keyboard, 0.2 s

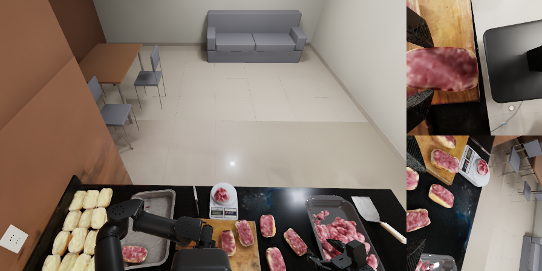R 435 916 294, -28 59 76, 94 1 34, 95. L 0 1122 294, -1 100 -1, -98 0 17, 65. Camera 1188, -1 71 70, 100 1 0

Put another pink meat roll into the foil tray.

L> d1 x5
